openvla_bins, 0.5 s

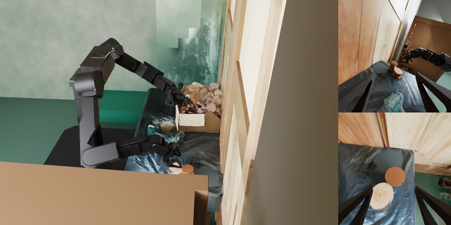R 54 246 1655, 70 58 42, 3 56 -83, 84. L 63 -41 1896, 24 50 -83, -93 -13 -35, 84. Camera 1284, 0 -83 -56

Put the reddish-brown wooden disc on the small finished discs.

125 126 128 128 128 128 217 128 128 128 128 128 128 217
